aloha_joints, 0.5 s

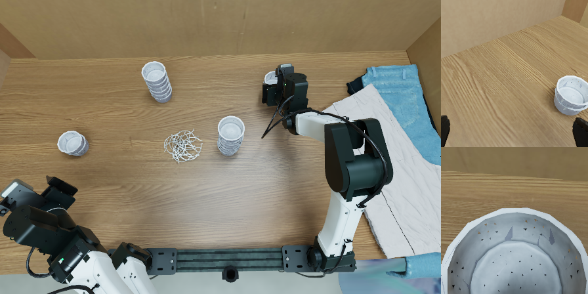R joints 8 126 70 24 -1 0, 564 -177 70, 84 12 -53, 14 -99 0, 75. L joints 53 38 20 -5 0 0, 173 480 196, 56 73 -39, 80 -61 0, 91. Camera 75 32 801, 33 -2 -94, -2 -100 1
[0.925, 0.670, 0.351, -0.085, -0.002, 0.007, 0.99, 0.142, 2.194, 1.223, 0.427, -0.010, 0.000, 0.83]

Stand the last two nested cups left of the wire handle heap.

[0.925, 0.670, 0.351, -0.085, -0.002, 0.007, 1.00, 0.319, 1.866, 1.331, 0.075, 0.091, 0.050, 0.66]
